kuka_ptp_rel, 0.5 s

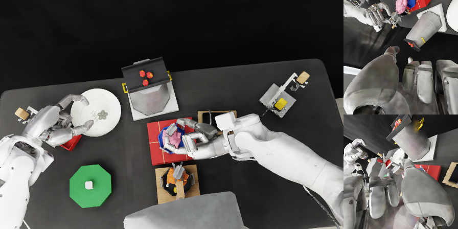R joints 51 -47 21 93 103 -42 -28, 435 -25 175, 72 69 -9, 69 -72 -1, 50, tips -47 -65 201, -44 -124 200, -19 -77 100, 0 -79 94, 19 -84 81. L joints 28 -59 65 96 -77 17 5, 492 206 257, 13 -86 -50, 99 15 0, 45, tips -47 72 199, -45 125 199, -17 76 101, 2 78 95, 21 81 85. Camera 181 25 1073, 32 -5 -95, -16 -99 0

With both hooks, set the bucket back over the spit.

R: PTP_REL {A1 3.15, A2 -8.68, A3 3.86, A4 6.00, A5 6.29, A6 -5.85, A7 0.41}
R: GRIP(46.7)
R: SET_thumb({thumb_x 0.5, thumb_y -1.0, thumb_z -0.2})
L: GRIP(47.1)
